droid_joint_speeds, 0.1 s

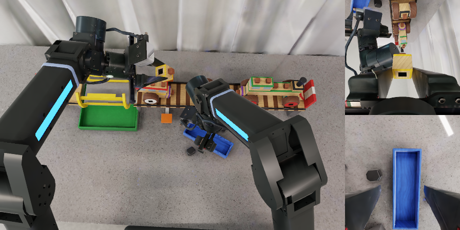R joints 23 132 88 -56 7 -35, 349 -125 83, -11 -19 -97, -86 51 0, 66. L joints -9 124 101 -41 61 70, 458 30 288, 8 -90 -43, 99 3 12, 31. Camera 150 3 845, 33 1 -94, -1 -100 -1

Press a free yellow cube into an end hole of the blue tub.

[0.00, 0.00, 0.00, 0.01, 0.01, -0.01, 0.19, 0.00, 0.00, 0.00, 0.00, 0.01, 0.00, 1.00]
